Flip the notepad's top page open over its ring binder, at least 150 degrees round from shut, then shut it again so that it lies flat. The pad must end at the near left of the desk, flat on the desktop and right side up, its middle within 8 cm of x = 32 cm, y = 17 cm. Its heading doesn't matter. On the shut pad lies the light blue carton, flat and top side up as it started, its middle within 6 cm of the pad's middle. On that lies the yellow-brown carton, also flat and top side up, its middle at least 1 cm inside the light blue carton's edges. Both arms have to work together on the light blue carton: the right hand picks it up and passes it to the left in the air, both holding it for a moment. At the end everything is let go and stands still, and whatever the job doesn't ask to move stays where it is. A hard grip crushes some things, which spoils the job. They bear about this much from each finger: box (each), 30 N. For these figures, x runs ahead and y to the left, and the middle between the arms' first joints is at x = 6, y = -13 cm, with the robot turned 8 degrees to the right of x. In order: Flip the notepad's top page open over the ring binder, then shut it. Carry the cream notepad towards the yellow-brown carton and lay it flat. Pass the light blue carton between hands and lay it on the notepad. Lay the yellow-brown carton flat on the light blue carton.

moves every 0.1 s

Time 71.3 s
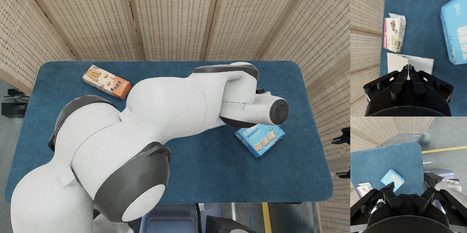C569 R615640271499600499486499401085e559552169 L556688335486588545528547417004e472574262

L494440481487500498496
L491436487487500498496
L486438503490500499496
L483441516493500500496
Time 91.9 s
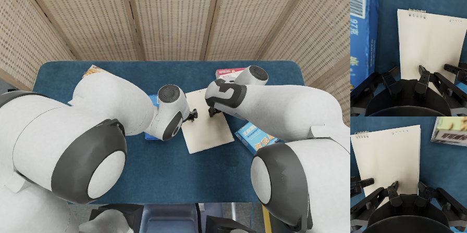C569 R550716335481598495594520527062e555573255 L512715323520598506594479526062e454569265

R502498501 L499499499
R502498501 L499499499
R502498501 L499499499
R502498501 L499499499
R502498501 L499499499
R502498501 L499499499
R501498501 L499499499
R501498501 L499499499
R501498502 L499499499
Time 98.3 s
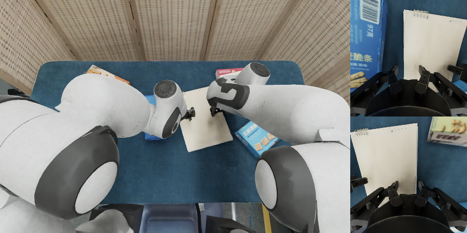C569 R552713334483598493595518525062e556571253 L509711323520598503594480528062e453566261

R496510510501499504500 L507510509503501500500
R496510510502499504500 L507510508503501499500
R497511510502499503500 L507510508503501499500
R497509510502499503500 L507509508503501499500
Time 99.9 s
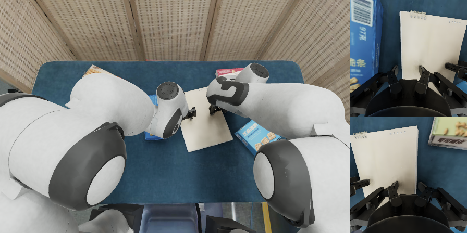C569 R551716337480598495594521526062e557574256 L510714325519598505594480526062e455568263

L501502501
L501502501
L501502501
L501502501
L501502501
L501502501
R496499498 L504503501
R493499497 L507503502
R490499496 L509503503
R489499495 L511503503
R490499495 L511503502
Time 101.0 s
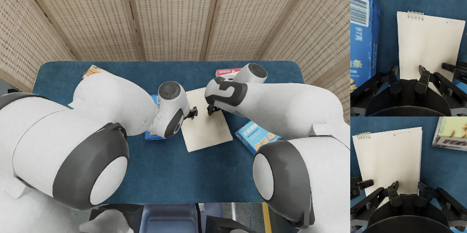C569 R548716337479598495594521527062e556574256 L512714326519598506594480526062e456568264

R490499494 L510503502
R494500494 L508503501
R494500493 L507503501
R494500493 L507503501
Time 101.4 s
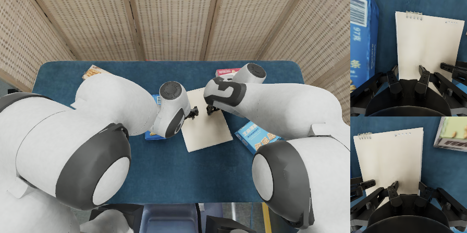C569 R548716337479598495594521527062e556574256 L512714326519598506594480526062e456568264

R494500493 L507502501
R494497493 L507500501
R494495493 L507498501
R494492493 L507495501
R494490493 L507493501
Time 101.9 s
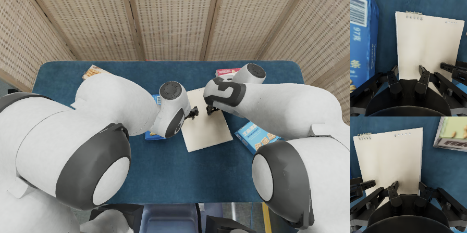C569 R548716337479598495594521527062e556574256 L512714326519598506594480526062e456568264

R494487493 L507490501
R494485493 L507488501
R495487492 L507488500
R495490491 L507488500
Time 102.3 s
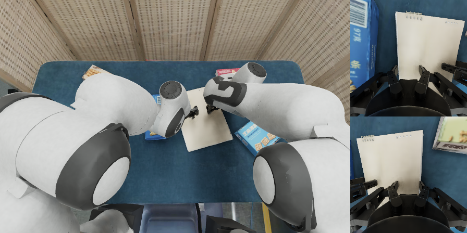C569 R547714338479598496594521527062e556573255 L512713326519598507594480526062e456568264

R496492490 L507489499
R496492491 L507489499
R496492491 L507489499
R496492491 L507488499
R496493492 L507488499
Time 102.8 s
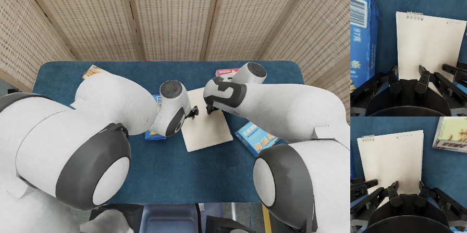C569 R548713337480598496594520526062e556572254 L512713326519598505594480526062e456568264

R496495493 L507489499
R495497494 L507489499
R495499494 L507489499
R495499495 L507489499
R495499495 L507489500
R495499495 L507489500
R495499495 L507489500
R495499495 L507489500
R495499495 L507489500
R495499495 L507489500
R495499495 L507489500
R495499495 L507489500
R495495495 L507484500
R495491495 L507480500
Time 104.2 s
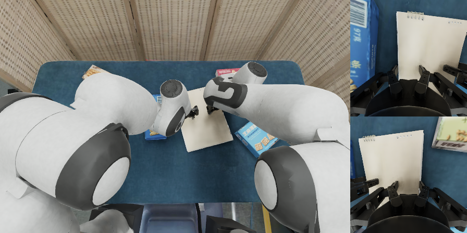C569 R548712337480598497595520525062e556571253 L512713326519598505595481526062e456568263

R495481495 L507471499
R495473494 L507462499
R494464493 L505453498
R492458492497499501500 L503447497
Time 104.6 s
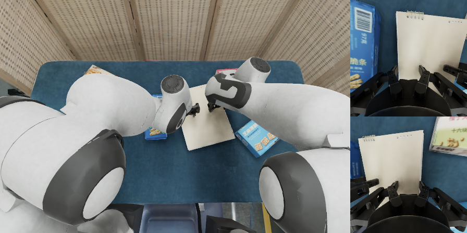C569 R548705338481598497595519525062e556568250 L513706327518598505595481526062e455565259

R484461487497499502500 L495450492501500497500
R476466482497500503500 L487455487501501496500
R463478474496501505500 L474467480502502494500
R454488468496501506500 L465476476502504494500
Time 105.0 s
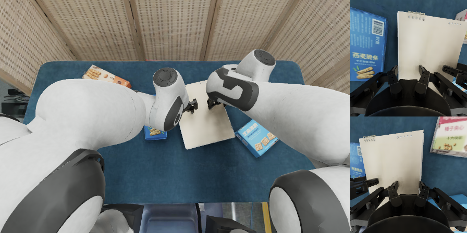C569 R544695335479598497595521524062e556563243 L509696325522598504594478526062e451559251

R459495472496501506500 L470484478502503495500
R457497472497502506500 L468487479503504496500
R456498473497503507500 L468488479504504495500
R462497478498503506500 L474489482504503496500
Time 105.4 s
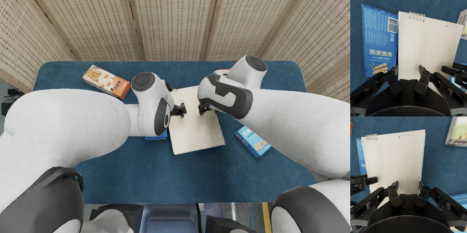C569 R534695328475597494594525522062e555561240 L498695320526596503594474524062e447555245

R458497478499503507500 L470490481505504496500
R454496478500503507500 L467490479505504495500
R460496481500503506500 L473490481505504496500
R456496479500503506500 L470490480504504496500
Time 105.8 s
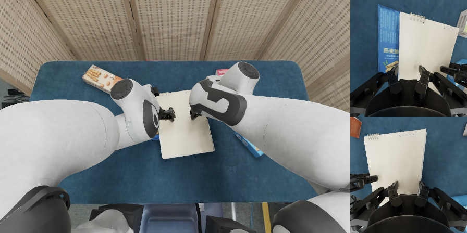C569 R525695322471595493594530519062e553559237 L487694316531595505593469521062e445552239

R454496478500504506500 L468490478503505496500
R460496482500504506500 L474491480502504496500
R456496482500504505500 L471491478501505496500
R454495483500504505500 L469490477501505495500
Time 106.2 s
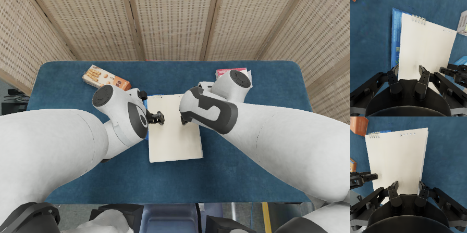C569 R515695315467594493593534515062e552558234 L477694312533594506593467517062e444551234

R459495487501503505500 L475491479501505495500
R456495488501503505500 L471491479501505495500
R453495488501504505500 L469491478500505495500
R460495492501504504500 L476492480500504495500
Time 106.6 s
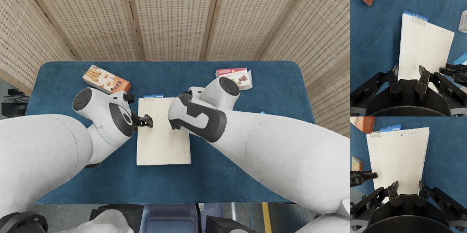C569 R504695310464593494592537512062e549557232 L466693309535593506592464513062e442550230

R456495491501503504500 L472493479500504495500
R454495491501504504500 L470493477500504495500
R460495495502503504500 L477494478499504495500
R457495494502503503500 L473495476499504496500
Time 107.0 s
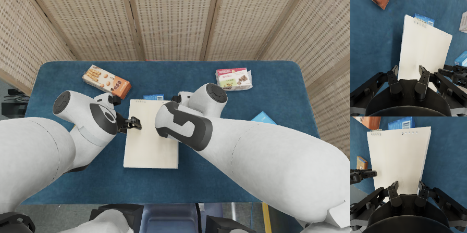C569 R494694306462592494592539510062e547557231 L455693307537592506592462511062e441549227

R454496493502504503500 L471495474499505496500
R460496496502504503500 L477496475498505497500
R457496494502504502500 L474496472498505497500
R455497493502504502500 L472496470498506497500
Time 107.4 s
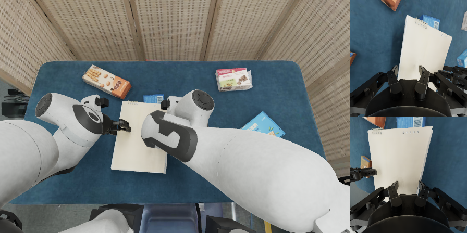C569 R483694301461592495592539507062e544557230 L445692305538592505592462509062e439549226

R462497497502504502500 L479497471498505497500
R460498494502504502500 L476497468498505497500
R459499492502504502500 L475497465498505497500
R466499496502504502500 L482497467498505497500
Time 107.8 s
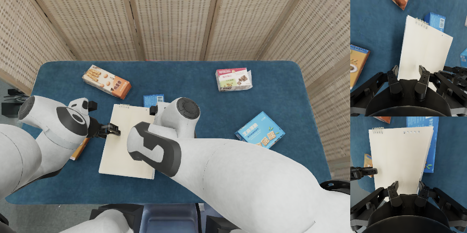C569 R473693295461592496592539505062e541557228 L434692301538592504592461506062e437548224

R464500492502504502500 L480497463499504497500
R463501489502504502500 L479498460499505497500
R470501494502504502500 L486498463499504497500
R469501490502504501500 L484498459499504497500
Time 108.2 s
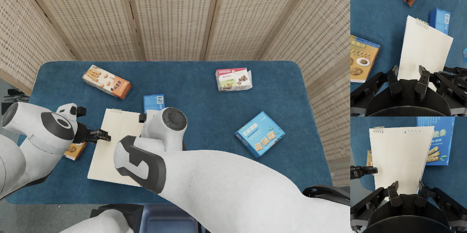C569 R464693288461592497592540503062e539557226 L426692295539592503592461504062e436548222

R468501487502504501500 L483497456499505497500
R474501493502504501500 L489497461499504497500
R474505493502504502500 L489501461499504497500
R476508494502504502500 L490505462499504497500
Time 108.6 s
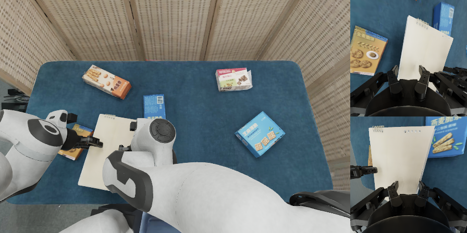C569 R457693281461592497592539502062e536557225 L419692289539592502592461502062e435548220

R480517499502504502500 L495514465499503497500
R484525502502503501500 L498521469499503497500
R489532508502503501500 L503530475499502498500
R491536513502502501500 L506537480499502498500
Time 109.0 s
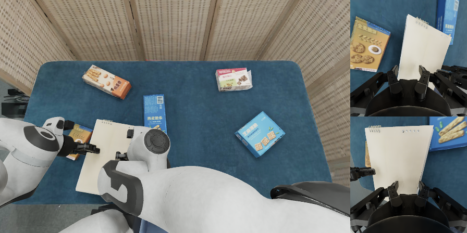C569 R454699276461592498592539499062e533559227 L416696284539592501592461500062e433548222

R492534517502501502500 L506537484
R493531520502501502500 L507535486
R495526522502501502500 L505529489
R496522522502500502500 L503524492
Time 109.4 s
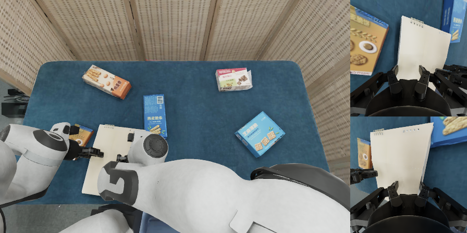C569 R454706275461592498592539499062e530564233 L417704282540591500591460500062e429550230

R496517521502500503500 L501519493
R496515520502500503500 L502516493
R496513520503501502500 L502514492
R496511520503501502500 L502512493
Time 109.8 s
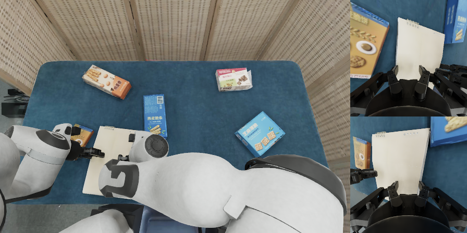C569 R453710276461592498592539499062e529566236 L417707282541591500591459500062e427551234

R496509520503501502500 L502511492
R497510519502500502500 L502511492
R500509519502500502500 L500509492
R502508519502500502500 L499508492
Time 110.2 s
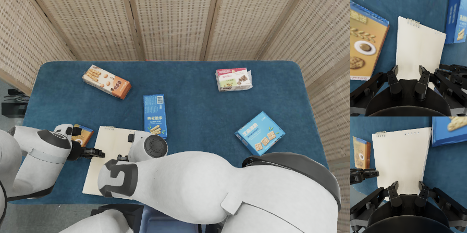C569 R453711276461592498592539499062e529567237 L417709282541591500591459500062e426552236

R505507519502501502500 L496506492
R508506519503501502500 L493505492
R510501518503501502500 L490500491
R513497516 L488495490
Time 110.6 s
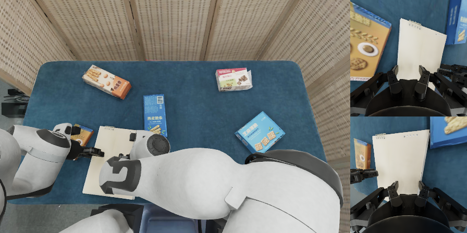C569 R454710277460592499592540498062e530566238 L416709283540592500592460500062e426552236

R515485515 L487483489
R517473514 L488471488
R519455512 L489453488
R522441509 L489439488
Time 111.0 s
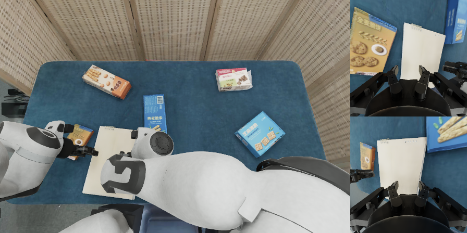C569 R456704279459591500591541499062e533563234 L411702284540592499592460498062e427550231

R520452508 L494449487
R518468507 L499466486
R515486505 L504484484
R512498505 L507496482
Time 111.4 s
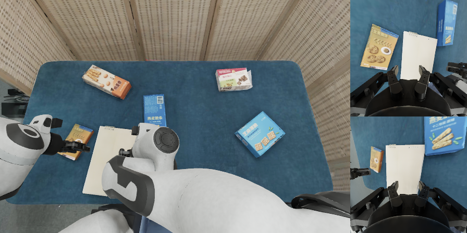C569 R458693279458591501591542499062e538556224 L408691285539592502592461498062e433548220

R509503507 L508501481497499498500
R507503508 L507502482497499498500
R505502508 L505500485
R502501506 L502498491
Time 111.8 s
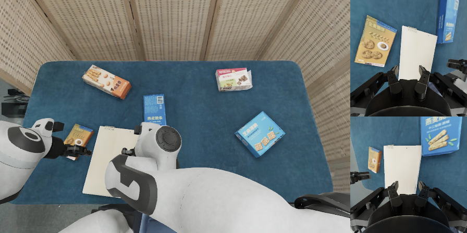C569 R461694280459591501591541499062e538556224 L410692281541591499591459500062e433548219

R500500504 L501497496
R498500503 L500497499
R498500502
R498500502
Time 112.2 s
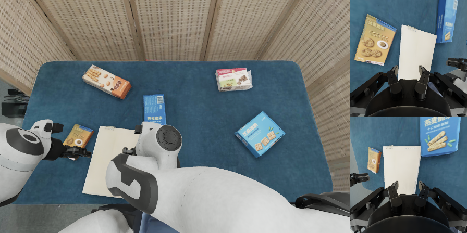C569 R461694280459591501591541499062e539556224 L410691280541591500591459500062e434548217

R497500502
R497500502
R497500501
R498501501
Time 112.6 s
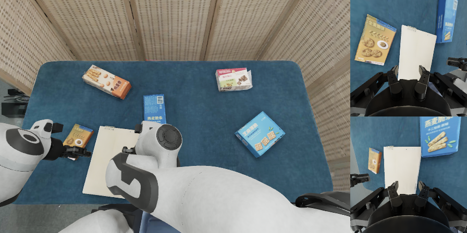C569 R461693281459591501591541499062e539556224 L410691280541591500591459500062e434548217

hold
hold
hold
hold
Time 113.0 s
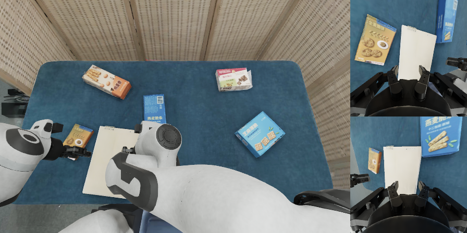C569 R460694281459591500591541499062e539556225 L410691280541591500591459500062e434548217

hold
hold
R512497501500501500523 L513499507500501499460
R525495503500504500523 L527497514500501498460
R536492503500506500520 L539495521500501497460
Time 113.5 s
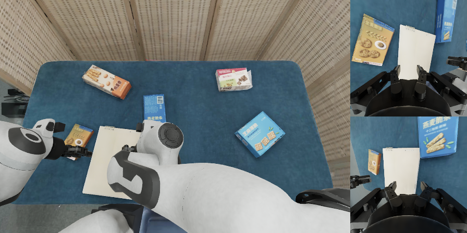C569 R463694282459591501591541496077e539556225 L413691281541591499591458499045e434548217

R533492499501504500512 L535495520500501497460
R536489497501504500500 L537494521501500497460
R538487495501505500500 L539492523501500496469
R543486496501506500500 L544491526502500495478
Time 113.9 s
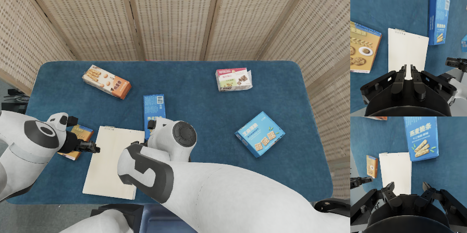C569 R471693285459591503591541491085e542554222 L423691286544590497590456498009e436548218

R536488495501504500500 L535492522501500496487
R538488496501504500500 L537492520501500496500
R540489498501505501500 L540492520501499496500
R544489499501506501500 L546492521501499495500
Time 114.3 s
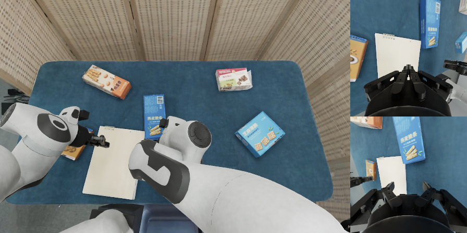C569 R481691286459591506590541486085e545552218 L434689291547588496588453497001e437548218

R536490498501505501500 L537493517501499496500
R537490499501505500500 L538493516501500496499
R538490500501505500500 L541493516501500496499
R542490502501506501500 L547493516501500495499
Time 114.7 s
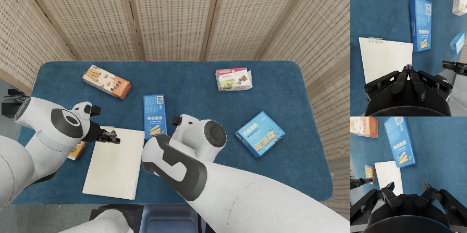C569 R490689288460591508589541481085e548551215 L444687294549587496587451496001e439548218

R534492500501505501500 L538495514501499496499
R535492501501505501500 L540495513501499496499
R536492502501505501500 L542496513501499496499
R540492503502506501500 L548496514501500495499
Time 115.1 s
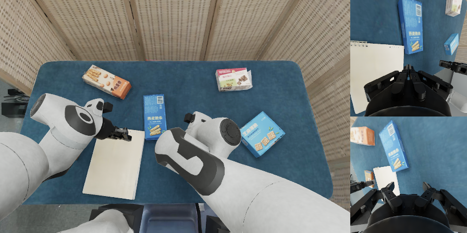C569 R500688292460591511588541476085e550550212 L456686296552585496585448496001e440548219

R533493501502505501500 L538497512501500497499
R534494501501505501500 L540498513500500497499
R535494501501505502500 L541499513501499496499
R539494503501506502500 L548499515501499496499
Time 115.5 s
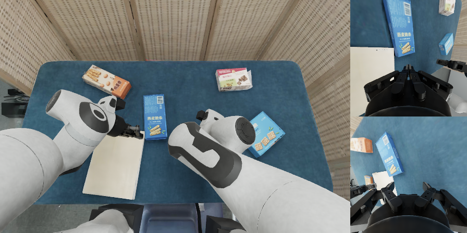C569 R509688295461591514586542471085e552550211 L467684298555583494583444495001e441548220

R532494501501504502500 L538501512501499497499
R533494500501504501500 L539502513501499498499
R533495500501505501500 L540502514501498497499
R538495501501505501500 L546502515501498497499
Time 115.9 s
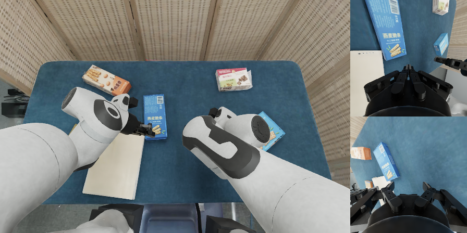C569 R519688298461591516584542466085e554549211 L479683299558581493581441494001e442548222

R530495499501504501500 L537503514502499498499
R532495499501504501500 L538503514502499498499
R534496498501504501500 L541503516502498497499
R539496498501505501500 L546503517501498497499
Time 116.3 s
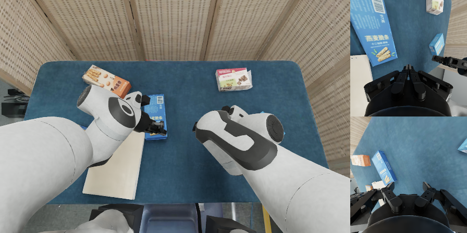C569 R528687301461590519581543461085e556549211 L490683301561579492579439493001e443549226

R531496496501503501500 L537504515
R532496495501503501500 L539504516501499498499
R533495495501503501500 L542504517501498497499
R538495495501504501500 L547503519502498497499
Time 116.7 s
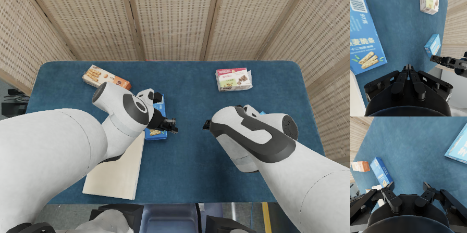C569 R538687302462590521579544457085e557549211 L501683304563577491577436493001e445550231

R530495494501503501500 L538504516502498498499
R531496492501504501500 L540504517501498498499
R532496491501504500500 L542504518501498497499
R537496490501505500500 L547504520501498496499
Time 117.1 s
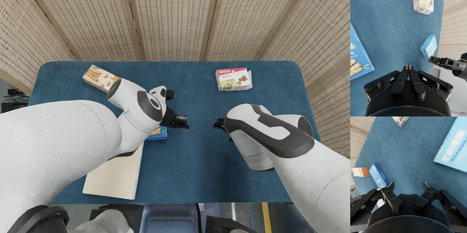C569 R548687303463590524576544452085e559549211 L512683307565575490575434492001e446552237

R529496490501503501500 L538505518501498497499
R530496490501503501500 L540506518501498497499
R531497489501504501500 L543507519501498497499
R535497488501505501500 L549507520501498497499
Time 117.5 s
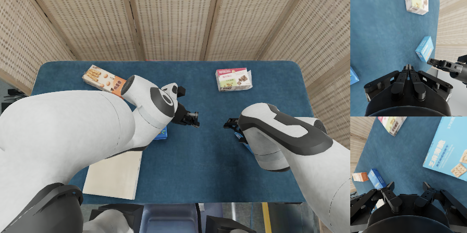C569 R558688303465590526574544448085e561549211 L523683310567573489572432491001e448554243

R527497488501503501500 L540507517501498498499
R528497487501504501500 L542508517501498497499
R529498487501504501500 L544509518501498497499
R533499486501505501500 L549509520501497496499
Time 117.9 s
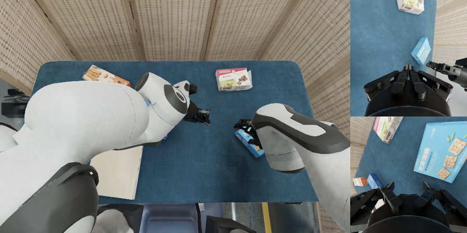C569 R568688302466590528570544444085e563549211 L534684313569571487570430490001e451558250

R526498487501504502500 L540508517501497497499
R527499487501504502500 L542510518501497497499
R529500488501504501500 L544511518501497497499
R533502489501505501500 L550511520501498496499
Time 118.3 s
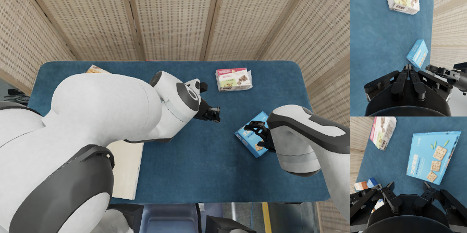C569 R577688300467589530566545440085e565549211 L545686316571569487568428490001e454562256

R525502490501504501500 L541510517501497497499
R526503492501504501500 L543512518501497497499
R529504494501504502500 L544513519501497496499
R534505496501505502500 L550514520501498496499
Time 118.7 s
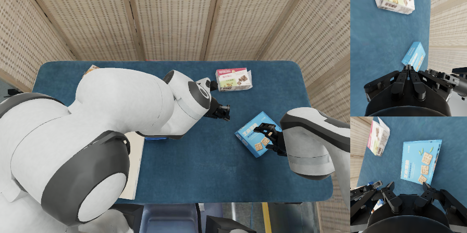C569 R586689298469589533563545437085e567549211 L556688319573567486566425490001e458568262

R527504498501504502500 L541512517501498497499
R529506500501504501500 L543514517501498497499
R528506501501504501500 L543515518501498497499
R529507502501505501500 L544515519501498497499
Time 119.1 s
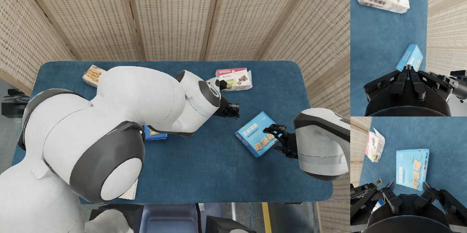C569 R596690298471589534559545433085e569550213 L566691322576564485563423490001e462574268

R527506502501504502500 L540514518501498498499
R520510503501503502500 L533517516502498499499
R514512503 L525519514502498499499
R508513503 L520519513
